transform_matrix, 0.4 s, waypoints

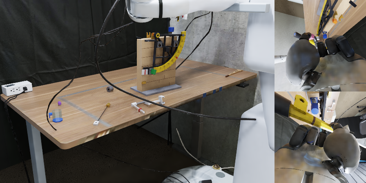R 456 -73 414, -19 37 -91, -68 -71 -14, 18, tips -77 -150 221, -76 -177 223, -38 -138 130, -17 -140 127, 0 -149 119. L 403 39 438, -24 -16 -96, 77 -63 -9, 10, tips -51 160 215, -52 180 217, -22 149 125, -2 151 121, 15 158 110. Camera -520 1135 496, 69 -64 -32, -68 -73 0
right matrix: 0.702 -0.685 -0.194 0.456 -0.596 -0.715 0.367 -0.073 -0.389 -0.142 -0.910 0.414; gripper: 0.018; thumb: -0.077 -0.150 0.221; index: -0.076 -0.177 0.223; middle: -0.038 -0.138 0.130; ring: -0.017 -0.140 0.127; little: 0.000 -0.149 0.119
left matrix: 0.585 0.775 -0.239 0.403 0.762 -0.626 -0.164 0.039 -0.277 -0.086 -0.957 0.438; gripper: 0.010; thumb: -0.051 0.160 0.215; index: -0.052 0.180 0.217; middle: -0.022 0.149 0.125; ring: -0.002 0.151 0.121; little: 0.015 0.158 0.110

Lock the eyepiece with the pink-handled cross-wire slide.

right matrix: 0.702 -0.685 -0.194 0.456 -0.595 -0.715 0.367 -0.073 -0.390 -0.142 -0.910 0.414; gripper: 0.000
left matrix: 0.588 0.773 -0.240 0.393 0.760 -0.629 -0.164 0.030 -0.277 -0.086 -0.957 0.436; gripper: 0.000; index: -0.053 0.181 0.218
